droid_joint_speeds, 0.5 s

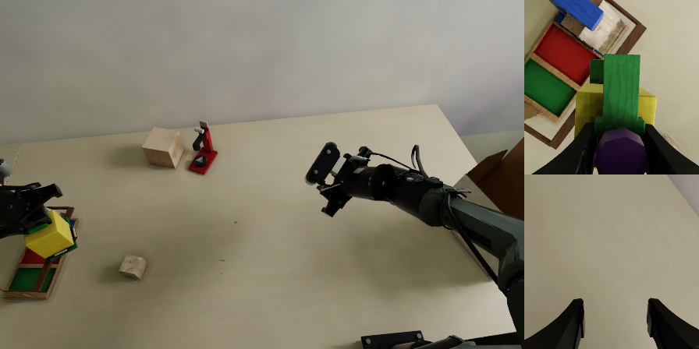R joints 9 90 -44 26 14 -69, 368 -219 157, 59 20 -78, 70 -61 37, 49. L joints 14 87 -61 3 58 -17, 299 383 189, 19 10 -98, 48 -88 1, 32. Camera 4 -34 723, 57 -5 -82, -9 -100 0

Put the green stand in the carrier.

[-0.25, -0.06, -0.08, 0.86, 0.92, -0.82, 0.50, 0.25, 0.07, 0.02, 0.26, 0.06, -1.22, 0.82]
